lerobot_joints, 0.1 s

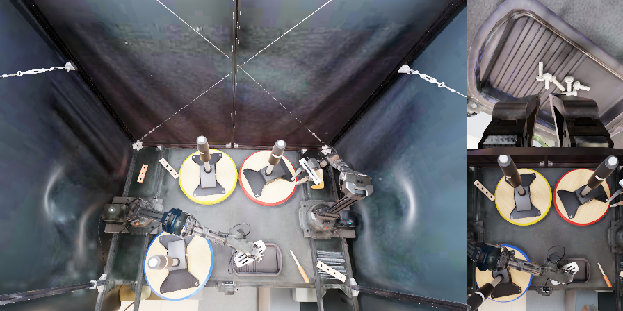R joints -98 3 46 49 96 -143, 171 -328 141, -45 82 -36, -89 -45 9, 20. L joints -16 50 -45 -7 75 -139, -204 -102 58, -15 -12 -98, 55 -84 2, 8. Camera -217 9 1240, 43 -1 -90, 2 -100 2
{"right_j1.pos": -97.6, "right_j2.pos": 2.9, "right_j3.pos": 45.7, "right_j4.pos": 49.2, "right_j5.pos": 95.9, "right_j6.pos": -143.3, "right_grip.pos": 31, "left_j1.pos": -16.4, "left_j2.pos": 49.8, "left_j3.pos": -44.7, "left_j4.pos": -6.9, "left_j5.pos": 75.4, "left_j6.pos": -139.3, "left_grip.pos": 12}

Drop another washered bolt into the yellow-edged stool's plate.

{"right_j1.pos": -97.6, "right_j2.pos": 2.9, "right_j3.pos": 45.7, "right_j4.pos": 49.2, "right_j5.pos": 95.9, "right_j6.pos": -143.3, "right_grip.pos": 31, "left_j1.pos": -16.5, "left_j2.pos": 50.6, "left_j3.pos": -45.9, "left_j4.pos": -7.3, "left_j5.pos": 74.7, "left_j6.pos": -139.4, "left_grip.pos": 11}
